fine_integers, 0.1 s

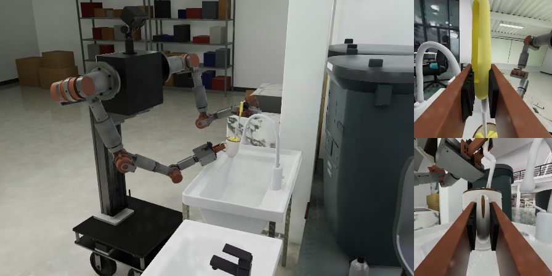R 517 155 113, 65 67 35, 71 -70 2, 12. L 588 224 282, 10 -98 19, -99 -9 9, 13. Base. Camera 1312 -1435 808, -46 82 -34, 87 49 0
51677,15517,11328,-13774,-6026,-20048,1242,58793,22394,28211,11725,-9588,13031,1292,0,0,0

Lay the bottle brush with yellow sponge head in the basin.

51435,15809,11748,-13697,-6002,-20051,0,59092,22762,31629,11726,-9576,13046,0,0,0,3
